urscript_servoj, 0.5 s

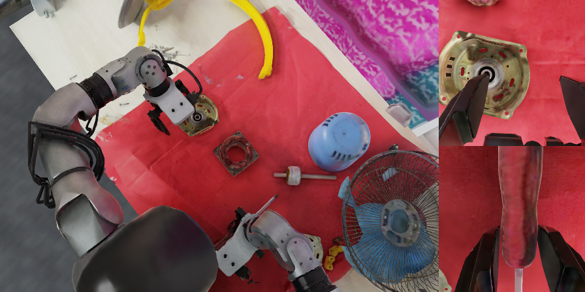R joints -73 -43 71 -14 -14 -22 76, 162 -24 48, -24 17 -96, -1 98 18, 29. L joints -35 78 -33 17 -21 -11 -79, 230 234 48, -5 -52 -85, -100 6 2, 63. Camera 123 -13 949, 15 16 -98, 74 -67 0
servoj([-1.2679, -0.7551, 1.2323, -0.2478, -0.2479, -0.3904, 1.3232]) # right
rq_move(166) # right
servoj([-0.6121, 1.3627, -0.5736, 0.2947, -0.3635, -0.1862, -1.3736]) # left
rq_move(57) # left

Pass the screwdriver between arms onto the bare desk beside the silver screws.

servoj([-1.3497, -0.8758, 1.0101, -0.3261, -0.1596, 0.0017, 1.3008]) # right
rq_move(255) # right
servoj([-0.7609, 1.4597, -0.5736, -0.0262, -0.7916, 0.4444, -1.2554]) # left
rq_move(56) # left
